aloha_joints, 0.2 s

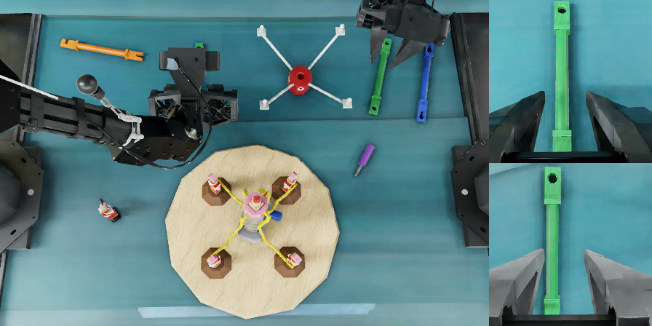R joints -60 14 21 20 72 -145, 246 -253 63, -38 13 -92, 25 97 3, 32. L joints 7 24 25 -113 -57 50, 204 94 39, 77 -2 -64, -2 -100 1, 33. Camera -160 12 775, 28 -1 -96, 0 -100 1
[0.124, 0.412, 0.440, -1.970, -0.990, 0.864, 0.47, -1.047, 0.245, 0.363, 0.341, 1.264, -2.533, 0.47]

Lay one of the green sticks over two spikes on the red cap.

[0.124, 0.412, 0.440, -1.970, -0.990, 0.864, 0.46, -1.060, 0.275, 0.379, 0.342, 1.253, -2.541, 0.46]
